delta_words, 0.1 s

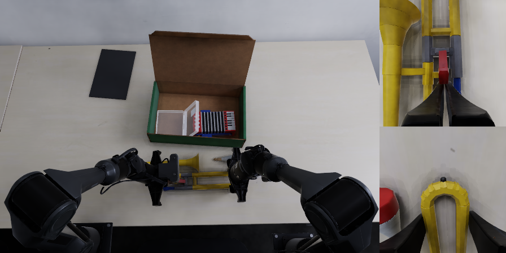R 129 896 192, -15 99 -1, 4 -1 -100, 55. L -75 884 182, 42 91 0, 4 -2 -100, 2. Camera 911, -1 92 39, 100 1 0

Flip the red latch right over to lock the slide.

R right 1 away 1 tipaway 0 close 41 L right 18 up 17 away 4 tipaway 1 tipleft 2 close 1
